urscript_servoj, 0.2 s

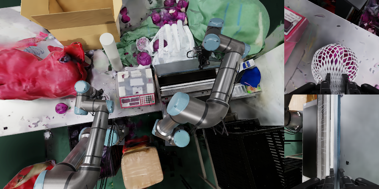R joints 67 -73 73 -67 -104 60, 494 -386 298, -45 -8 -89, 88 15 -45, 11. L joints 88 -114 135 -110 -90 -37, 295 371 157, 0 1 -100, -57 82 1, 26. Camera 91 30 1216, 21 0 -98, 1 -100 0
servoj([1.1693, -1.2674, 1.2782, -1.1769, -1.8171, 1.0544]) # right
rq_move(222) # right
servoj([1.5343, -1.9967, 2.3574, -1.9283, -1.5695, -0.6450]) # left
rq_move(180) # left

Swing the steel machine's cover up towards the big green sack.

servoj([1.2199, -1.1115, 0.9883, -0.9765, -1.8236, 1.1150]) # right
rq_move(254) # right
rq_move(255) # left
